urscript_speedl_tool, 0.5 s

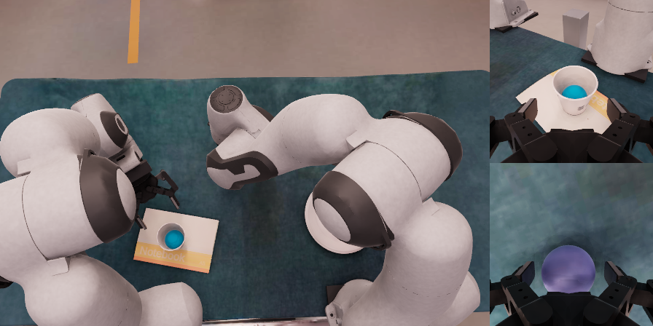R -39 1120 398, 0 100 -1, -29 -1 -96, 85. L -211 1052 207, 45 57 -69, -84 0 -55, 85. Camera 1151, 0 95 31, 100 0 0

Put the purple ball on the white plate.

speedl(in_tool([0.000, 0.000, -0.003, 0.00, 0.00, 0.00]), a=5) # right
rq_move(1) # right
speedl(in_tool([0.041, 0.000, -0.051, 0.00, 0.00, 0.00]), a=5) # left
rq_move(0) # left
